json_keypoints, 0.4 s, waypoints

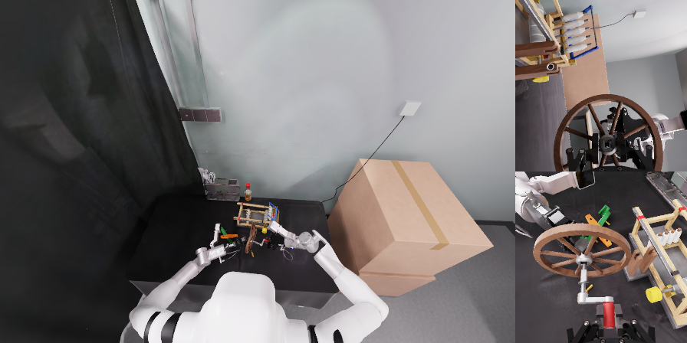R 429 -78 163, 28 71 -65, 94 -34 3, 13. L 429 26 154, 42 -90 7, -9 3 99, 23. Camera -54 -29 1213, 69 3 -73, 7 -100 3
{"right": {"points": [396.4, -162.5, 240.8, 414.0, -72.0, 162.2, 445.0, -83.1, 163.4]}, "left": {"points": [378.2, 134.5, 145.3, 427.0, 26.9, 175.1, 431.1, 25.5, 132.1]}}

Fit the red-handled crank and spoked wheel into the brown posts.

{"right": {"points": [400.0, -152.2, 240.9, 424.0, -64.1, 162.4, 442.8, -70.8, 163.1]}, "left": {"points": [378.1, 134.4, 145.3, 428.0, 26.3, 163.6, 429.9, 25.7, 143.7]}}
